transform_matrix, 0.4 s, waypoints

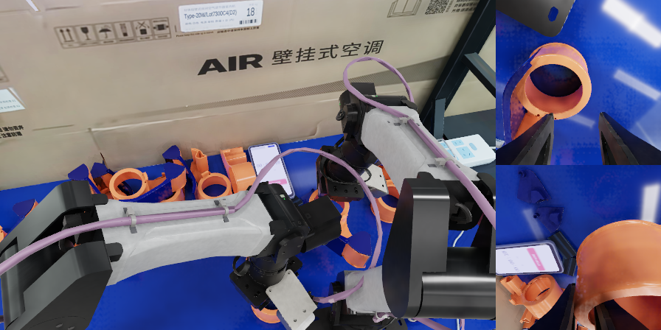R 225 -247 129, 14 18 -97, -98 18 -11, 13. L 74 -91 95, -4 4 -100, -50 87 5, 34. Camera -123 -21 733, 59 -13 -80, -21 -98 0
right matrix: -0.153 -0.978 0.144 0.225 -0.967 0.178 0.180 -0.247 -0.202 -0.112 -0.973 0.129; gripper: 0.013
left matrix: -0.866 -0.498 -0.038 0.074 -0.499 0.866 0.037 -0.091 0.015 0.051 -0.999 0.095; gripper: 0.034

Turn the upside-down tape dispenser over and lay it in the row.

right matrix: -0.491 -0.831 0.262 0.232 -0.821 0.542 0.181 -0.258 -0.292 -0.126 -0.948 0.084; gripper: 0.000
left matrix: -0.842 -0.537 -0.049 0.071 -0.539 0.838 0.083 -0.081 -0.003 0.096 -0.995 0.094; gripper: 0.035
